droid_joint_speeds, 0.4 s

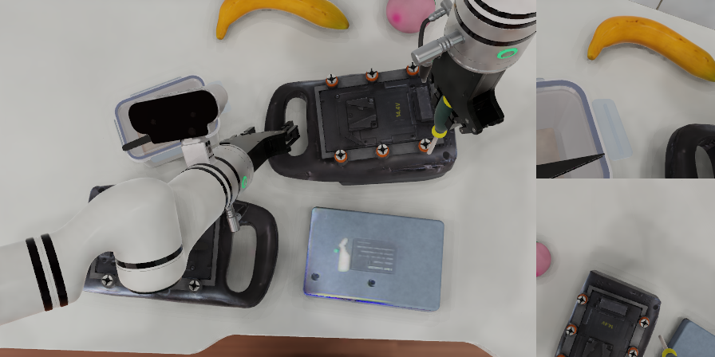R joints 83 80 -130 -73 -91 -97 -58, 358 -118 263, 2 -4 -100, -89 -46 0, 20. L joints -37 -104 149 82 -6 -45 262, 410 64 48, 58 -25 -77, 3 -94 33, 50. Camera 139 9 800, 27 7 -96, 2 -100 -7

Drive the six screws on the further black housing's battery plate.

[-0.08, 0.03, 0.14, -0.03, -0.08, -0.06, -2.01, 1.00, -0.04, -0.04, 0.00, -0.11, -0.02, 0.06, 0.01, 0.90]
